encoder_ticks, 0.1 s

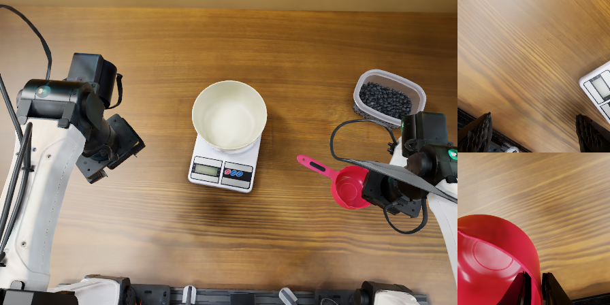R joints -4 75 57 -71 -4 20, 211 -253 138, 5 8 -100, -40 -91 -9, 6. L joints -3 86 82 -86 -2 -44, 253 240 206, 1 2 -100, 64 -77 -1, 60. Camera 53 28 862, 32 1 -95, 2 -100 0
2005,2898,2702,1240,1997,2274,6,2015,3028,2978,1075,2027,1549,60

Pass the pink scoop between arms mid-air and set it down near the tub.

1798,2994,2700,1296,2007,1970,0,2079,3028,2994,1089,2017,1773,60
